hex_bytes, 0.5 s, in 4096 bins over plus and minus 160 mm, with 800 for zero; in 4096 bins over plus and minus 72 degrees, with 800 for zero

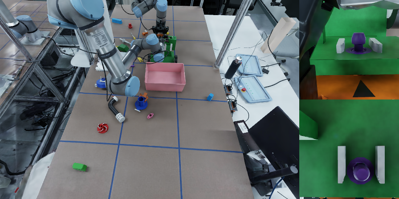R 87 739 1190, 7 0 100, -100 -1 7, 65. L 92 795 1250, 2 96 27, -100 0 8, 47. Camera 1012, 0 82 57, 100 0 0

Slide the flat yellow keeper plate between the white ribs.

7D58027BD80080080042E8008057AC80080080074B
